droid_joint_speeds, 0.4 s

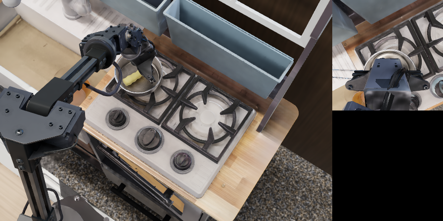R joints 15 18 17 -16 42 55, 360 64 45, 25 -13 -96, -49 -87 -1, 13. Camera 31 -197 838, 32 20 -93, 54 -84 0

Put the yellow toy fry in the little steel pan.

[0.00, 0.00, 0.00, 0.00, 0.00, 0.00, 1.00]
